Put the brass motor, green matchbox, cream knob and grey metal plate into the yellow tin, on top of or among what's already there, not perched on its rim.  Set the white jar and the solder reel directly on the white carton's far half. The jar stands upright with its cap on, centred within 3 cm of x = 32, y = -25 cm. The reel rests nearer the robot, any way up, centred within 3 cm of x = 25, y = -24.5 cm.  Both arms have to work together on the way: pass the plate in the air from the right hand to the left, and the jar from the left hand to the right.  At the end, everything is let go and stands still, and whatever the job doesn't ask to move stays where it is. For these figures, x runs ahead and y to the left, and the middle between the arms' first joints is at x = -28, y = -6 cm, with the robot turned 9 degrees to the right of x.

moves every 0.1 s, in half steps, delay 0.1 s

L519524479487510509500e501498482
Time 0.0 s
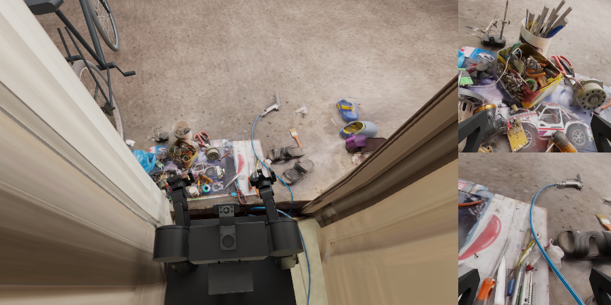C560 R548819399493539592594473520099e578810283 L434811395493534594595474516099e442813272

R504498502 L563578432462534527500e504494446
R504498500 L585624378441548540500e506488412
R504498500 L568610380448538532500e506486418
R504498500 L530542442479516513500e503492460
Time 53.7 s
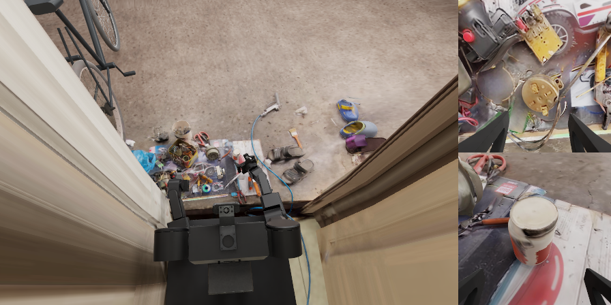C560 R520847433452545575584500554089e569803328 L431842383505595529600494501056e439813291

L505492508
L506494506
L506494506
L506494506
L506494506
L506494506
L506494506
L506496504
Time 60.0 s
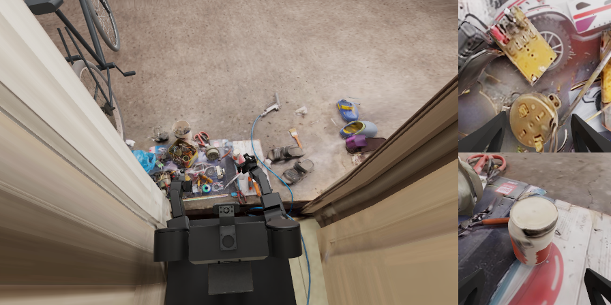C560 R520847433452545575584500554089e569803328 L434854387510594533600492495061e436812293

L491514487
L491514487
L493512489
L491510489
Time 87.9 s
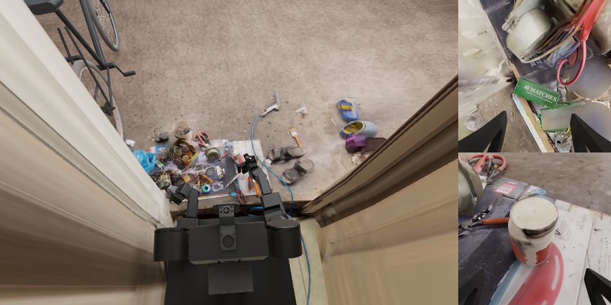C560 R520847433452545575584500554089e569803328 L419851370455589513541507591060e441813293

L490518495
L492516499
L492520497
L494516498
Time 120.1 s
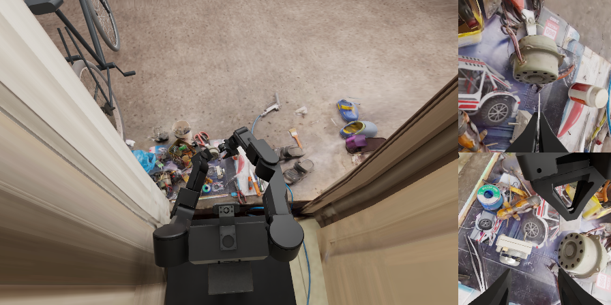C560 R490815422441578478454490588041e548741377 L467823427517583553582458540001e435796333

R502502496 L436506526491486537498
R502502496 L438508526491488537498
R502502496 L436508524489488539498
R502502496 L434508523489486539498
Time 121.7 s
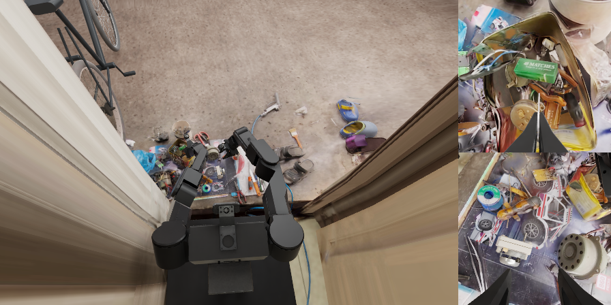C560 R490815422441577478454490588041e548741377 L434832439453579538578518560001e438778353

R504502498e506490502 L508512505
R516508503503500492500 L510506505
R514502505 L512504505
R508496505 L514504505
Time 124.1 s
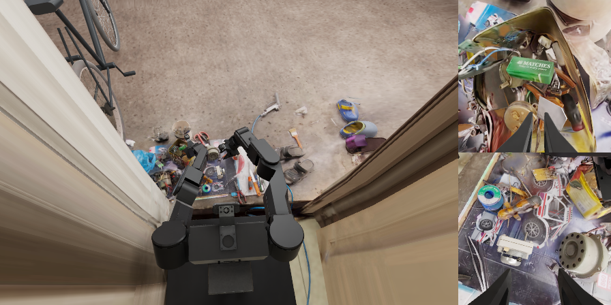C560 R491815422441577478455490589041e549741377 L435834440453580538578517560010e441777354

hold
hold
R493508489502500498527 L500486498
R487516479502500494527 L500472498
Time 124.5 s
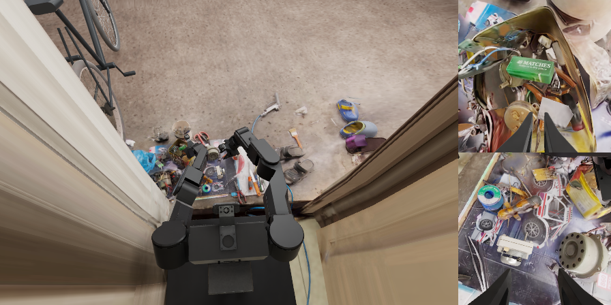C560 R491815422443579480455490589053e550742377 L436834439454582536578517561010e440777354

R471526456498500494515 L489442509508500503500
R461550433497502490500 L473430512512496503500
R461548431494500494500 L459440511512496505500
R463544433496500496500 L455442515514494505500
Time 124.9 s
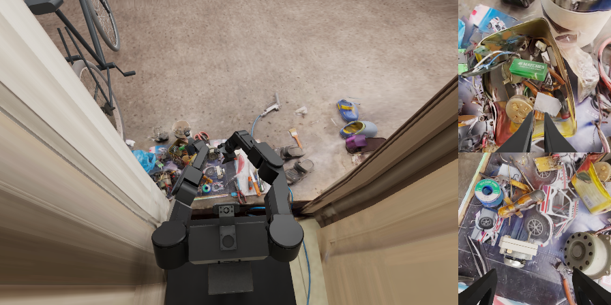C560 R486820414449584482456492589067e554749375 L436824441455580539577513562010e438776354

R464540441501504490500 L458436521518490505500
R460540437498502494500e502554478 L460434525520490505500
R459548431497500492500e491550479 L462444521516494505500
R471552434501498482500 L463462511510494503500
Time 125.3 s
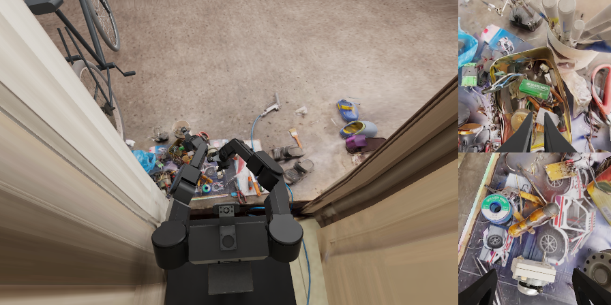C560 R481825406457589487458494591067e555760371 L434814444452576545575508566010e436774355

R457546429497500490500 L461472507508492503500
R449548422495500492500 L466480506506494504500
R439540424499500492500 L472486504
R439536426499498492500 L474494500
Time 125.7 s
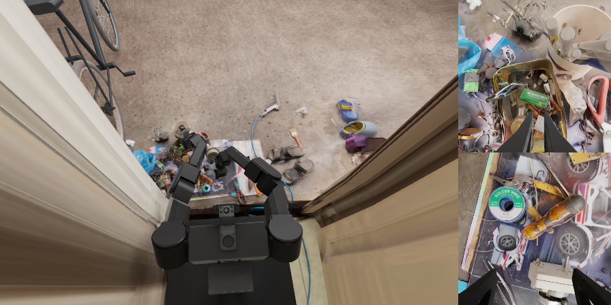C560 R477833398467594490462496592067e554767367 L432811445451574546573506568010e435773355

R447538430496496494500 L474494498
R458536443496498494500 L474494498
R465534449496498494500 L480496499
R467532450496498496500 L484496501
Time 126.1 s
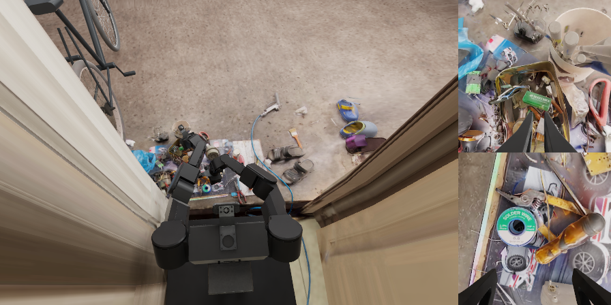C560 R472838391472596491462498593067e550772364 L431811445450574546573506568010e435773355

R469528456 L486496501
R473522460496498500500 L486496499
R476520464496498498500 L486496499
R476520464 L486496501
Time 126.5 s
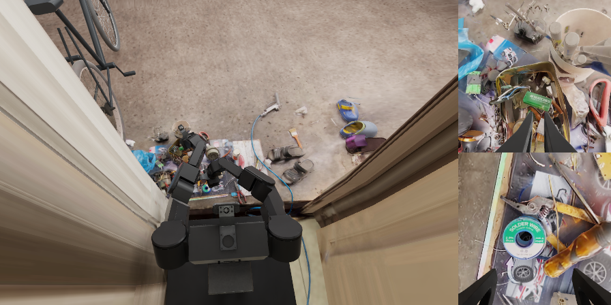C560 R470841388474596491463499593067e548774363 L431811445450574546573506568010e435773355

R474522464496496498500 L486496501
R477524462496498496500 L486496499
R478526466 L486496499
R480522467e484506495 L486496501
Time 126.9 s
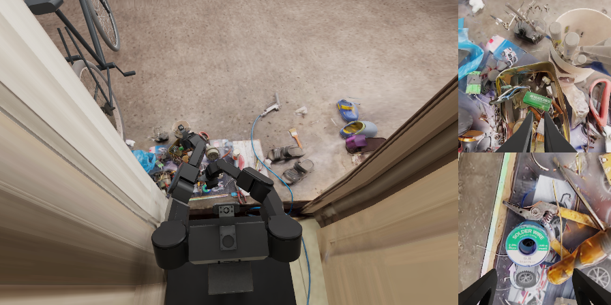C560 R468842386476597491463499593067e546775362 L431811445450574546573506568010e435773355

R486518473e486504497 L486496501
R489512479 L486496499
R489508487 L486496499
R489508487 L486496501
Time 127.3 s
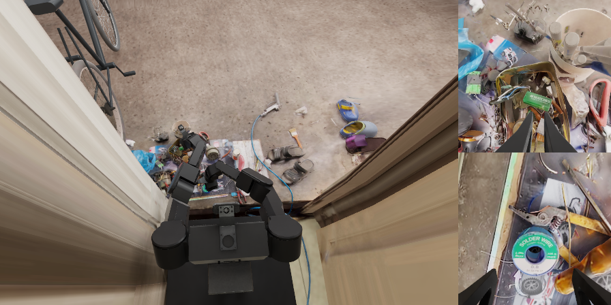C560 R468844384476597491462500593067e545775362 L431811445450574546573506568010e435773355

R489508487 L486496501
R489508487 L486496499
R489506487 L486496499
R489508487 L486496499
R489508487 L486496501
R489508487 L486496501
R489506487 L486496499
R489508487 L486496499
R491506489 L486496501
R491506489 L486496501
R491506489 L486496499
R491506489 L486496499
R491506489 L486496501
R491506489 L486496501
R491506489 L486496499
R493506491 L486496499
R499508492 L486496501
R502508494 L486496499
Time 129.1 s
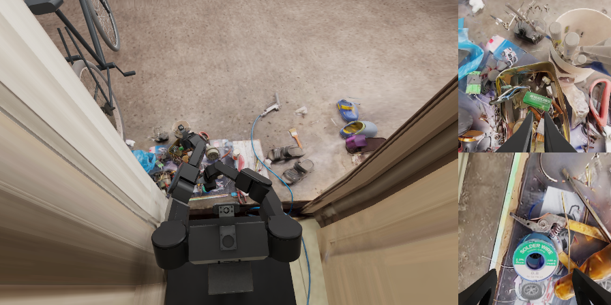C560 R466843384476597490462500592067e544775362 L431811445450574546573506568010e435773355

R502508494 L486496499
R502508494 L486496501
R502518496 L486496501
R502528500 L486496499
R502530500 L486496499
R500526498 L486496501
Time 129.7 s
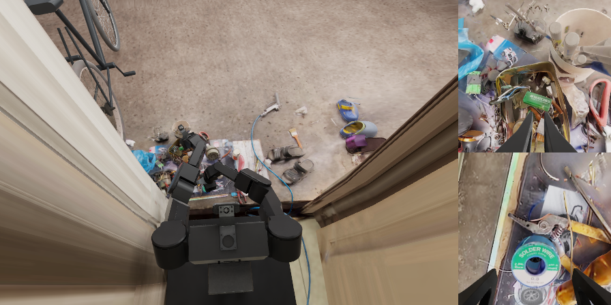C560 R466847384476596490462500593067e543775362 L431811445450574546573506568010e435773355

R498520498 L486496501
R498520498 L486496499
R498516500 L486496499
R498516498 L486496501
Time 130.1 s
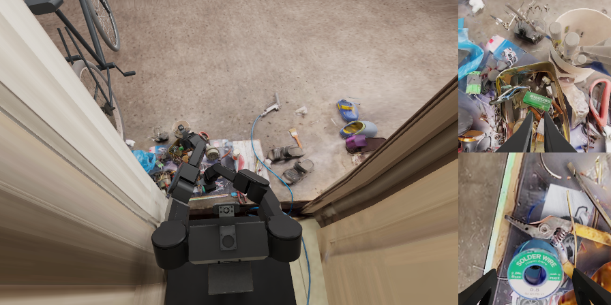C560 R465850383476596489462501593067e541775362 L431811445450574546573506568010e435773355

R498516498 L486496501
R500514498 L486496499
R500510498 L486496499
R500506498 L486496499
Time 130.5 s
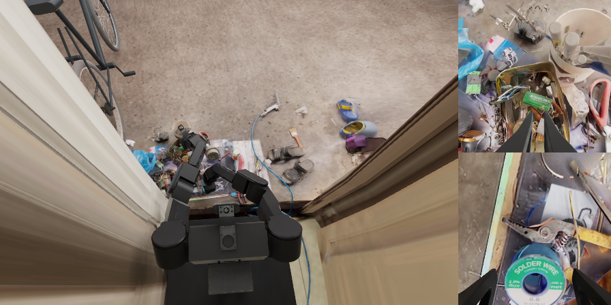C560 R465852383476596489462501593067e539775362 L431811445450574546573506568010e435773355

L486496501
L486496501
L486496499
L486496499
L486496501
L486496501
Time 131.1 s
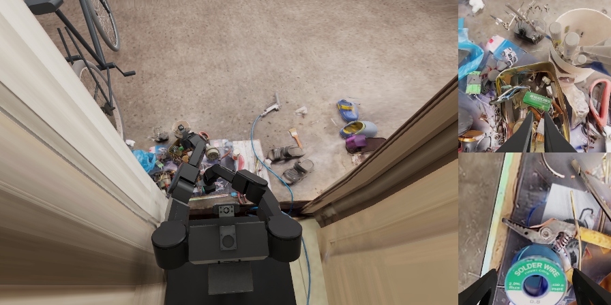C560 R465853383476597489462501593067e539775362 L431811445450574546573506568010e435773355

L486496499
L486496499
L486496499
L486496501
L486496501
L486496499
L486496499
L486496501
L486496501
L486496499
L486496499
L486496501
L486496501
L486496499
L486496499
L486496501
L486496499
R500498500500500500474 L486496499
R500500500500500500474 L486496501
R500500500500500500486 L486496501
R500500500500500500490 L486496499
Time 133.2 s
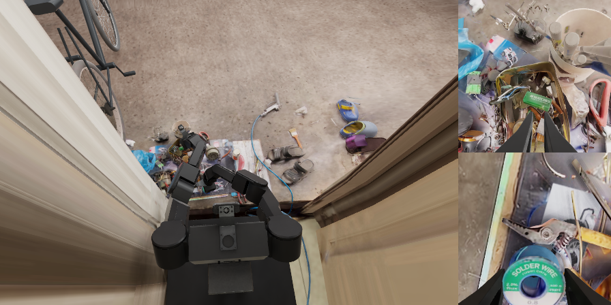C560 R465853383476597489462501593052e539775361 L431811445450574546573506568010e435773355

R500498500500500500490 L486496499
R500498500500500500490 L486496501
L486496499
L486496499
L486496501
L486496501
L486496499
L486496499
L486496501
L486496501
L486496499
L486496499
L486496501
L486496501
L486496499
L486496499
L486496499
L486496501
L486496501
L486496499
L486496499
L486496501
L486496501
L486496499
L486496499
L486496499
L486496501
R504484500 L486496501
R506468498 L486496499
R516440505500506504490 L486496499
R533420516502512504490 L486496499
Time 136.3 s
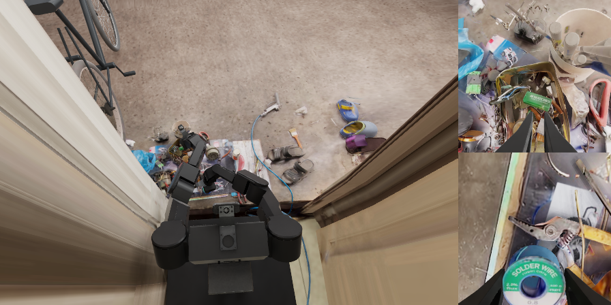C560 R467848382480597489463503593052e543776361 L431811445450574546573506568010e435773355

R546428533504518506490 L486496501
R552446536501522508490 L486496501
R548462531502522506490 L486496499
R552472536502524504490 L486496499
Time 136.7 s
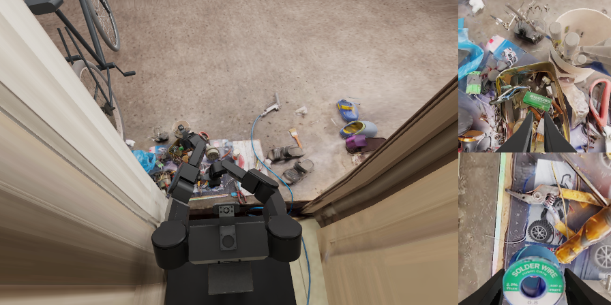C560 R477838388477597494478501598052e555777361 L431811445450574546573506568010e435773355

R551476540500526504490 L486496501
R551478544502526502490 L486496501
R555488550502526502490 L486496499
R553494550502526504490 L486496499
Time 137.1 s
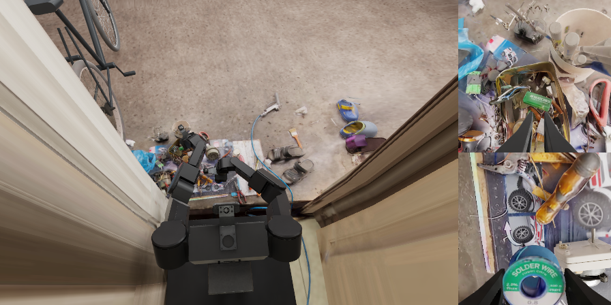C560 R487836396476597498496501600052e564778359 L431811445450574546573506568010e435773355

R555498552500528504490 L486496499
R560502554500528502490 L486496501
R564506557500530500490 L486496499
R566506557500530500490 L486496499
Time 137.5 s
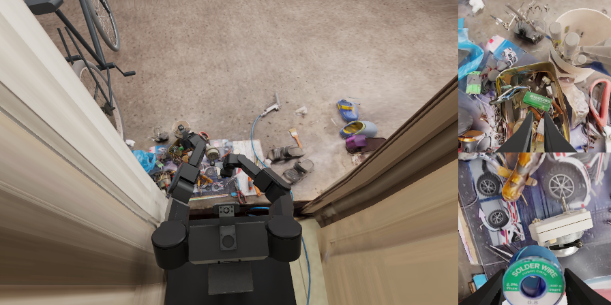C560 R495836405475597503513501599052e569777359 L431811445450574546573506568010e435773355

R566504561500530500490 L486496499
R568504563500532498490 L486496501
R568502565500532498490 L486496501
R566504567502534500490 L488496499
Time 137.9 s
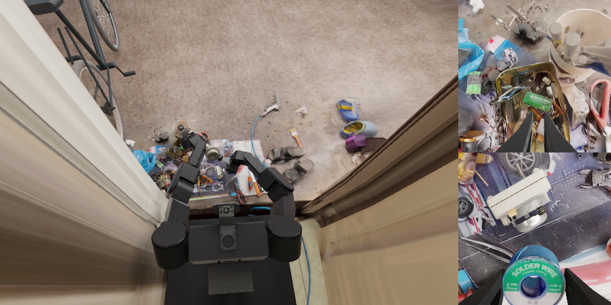C560 R505839413476597506532503595052e572777358 L431811445450574546573506569010e435773355

R567506573504538500490 L488496499
R552500558504528498490 L488496501
R541510547504528498490 L488496501
R531520544506530498490 L490498499
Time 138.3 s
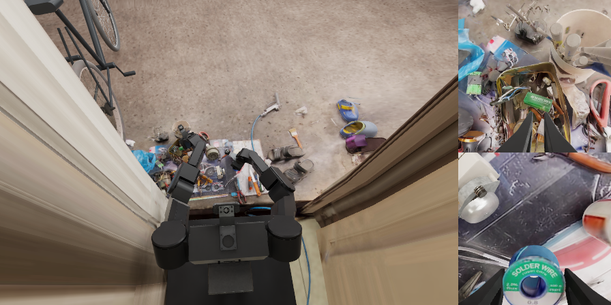C560 R514843421478597511552502586052e573777358 L431811445450574546573506569010e435773355

R524524532502526498490 L490496499
R511526519500518500490 L490496499
R493522514502514502490 L488496499
R491522507500512502490 L490498501
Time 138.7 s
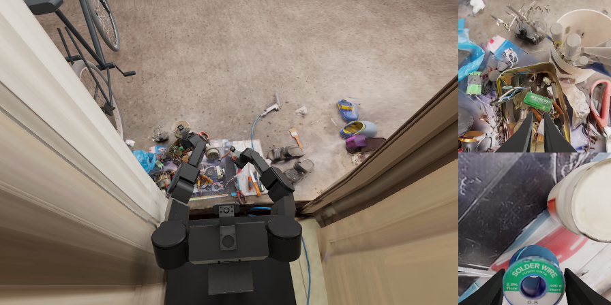C560 R519848426481597516564500576052e572777358 L431811445450574546573506569010e435773355

R494520506500510502490 L488498501
R498514506500508500490 L490498499
R496512506 L490498499
R492512505502502502490 L490498499
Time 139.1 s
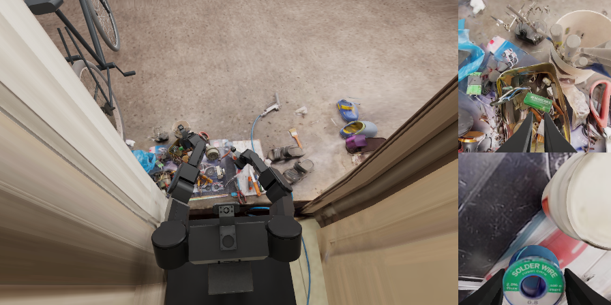C560 R519852426482597517568500573052e570778358 L430811445450573546573506569010e434773355

R492512505500504502490 L490498499
R492506503 L490498499
R492504505 L490498499
R492506503 L490498499
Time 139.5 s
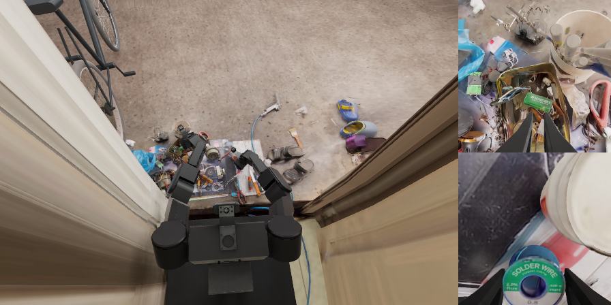C560 R519853426481597517569501572052e569778358 L430811445450573546572506569010e434773355

R492506503500500500515 L490498499
R494504504502500498515 L496498500
R494502504502500498511
R490498503
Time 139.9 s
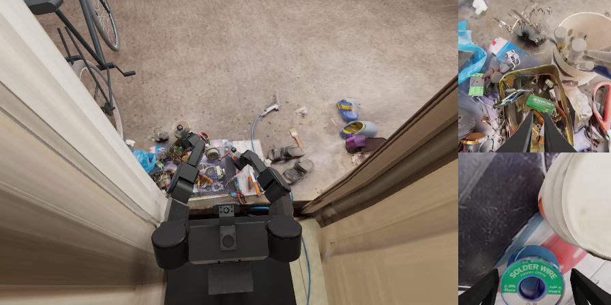C560 R520854427482597517570501571065e568778358 L429810445449573546572507569010e434773355

R490496503
R490498503
R490498503
R490498503
R490498503
R490496503
R492496501
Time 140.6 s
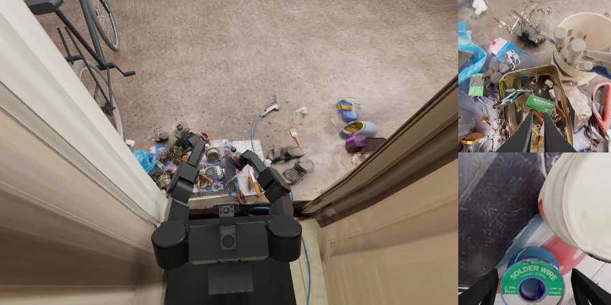C560 R519854427481597517570501572065e568778358 L429810445449573546572507569010e434773355

R498496502
R498496504
R498496504
R498496504
R500498504
R498498504
R500496504
R500496504
R498496504
R498496504
R498496504
R498496504
R498496504
R498496502
R500498502
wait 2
R502482498502500502500
R504466496504500504500
R509428491511498513500
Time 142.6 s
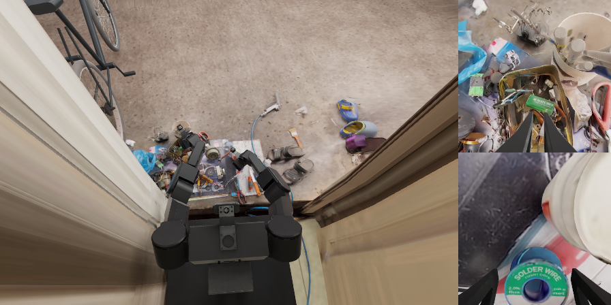C560 R517852426482597518569500573065e571779356 L429810445449573546572507569010e434773355

R531406482513502515500
R544396475515502515500
R534390472517500517500
R516410477515498515500
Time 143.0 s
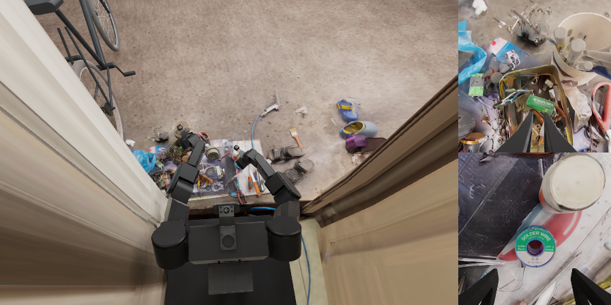C560 R522835422474593525570501571065e582781350 L429810445449573546572507569010e434773355

R513434481511498509500
R513468487504498504500
R513488493
R516498497
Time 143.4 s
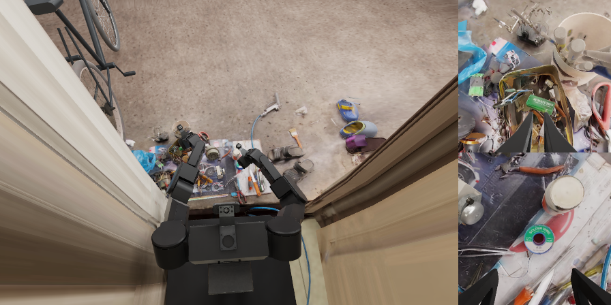C560 R522827420470591529569500573065e588782347 L429810445449573546572507569010e434773355

R516498497
R516498497
R516498497
R518498497
R516498497
R514500497
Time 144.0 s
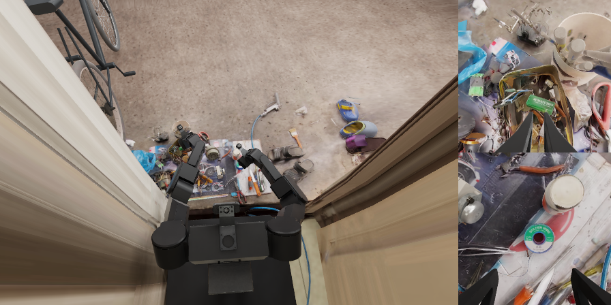C560 R523827420470591528569500572065e588782346 L429810445449573546572507569010e434773355

R508500497
R508500497
R508500497
R508500497
R508500497
R506498498
R504496500
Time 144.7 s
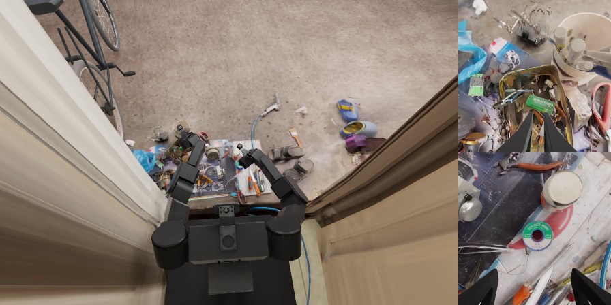C560 R524827420470591528569500572065e589782346 L429810445449573546572507569010e434773355

hold
hold
hold
hold
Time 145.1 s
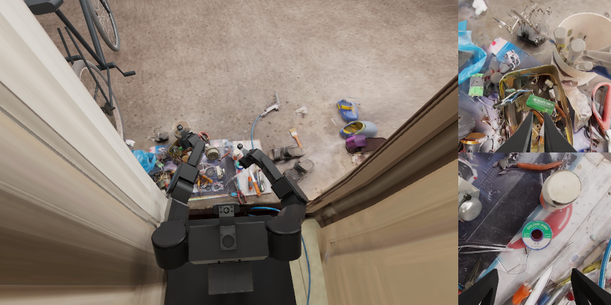C560 R524827420470591528569500572065e589782346 L429810445449573546572507569010e434773355

hold
hold
hold
hold
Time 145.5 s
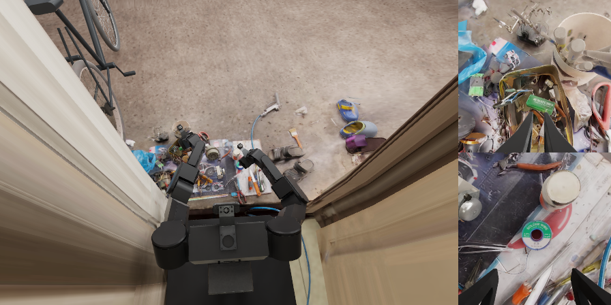C560 R524826420470591528569500572065e589782346 L429810445449573546572507569010e434773355

hold
hold
hold
hold
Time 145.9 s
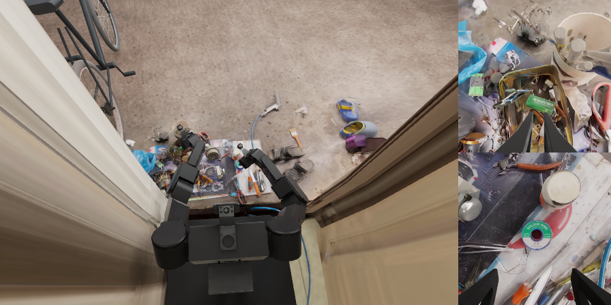C560 R524826420470591528569500572065e589782346 L429810445449573546572507569010e434773355

done
